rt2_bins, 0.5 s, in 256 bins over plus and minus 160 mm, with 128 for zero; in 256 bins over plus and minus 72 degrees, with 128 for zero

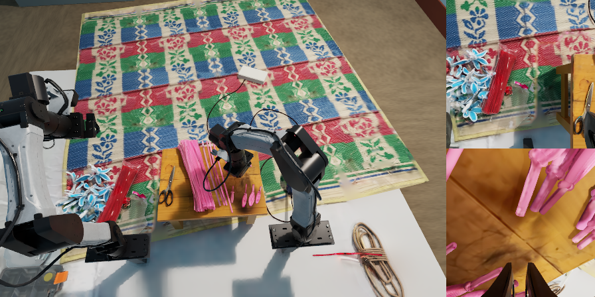R 236 -128 299, -4 -16 -99, 77 -64 8, 12. L 279 355 573, 46 0 -89, 1 -100 0, 98. Camera -174 -44 1186, 51 -2 -86, -7 -100 -1

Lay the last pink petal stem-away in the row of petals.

0 136 137 123 127 134 117 224 128 128 128 128 128 128 0
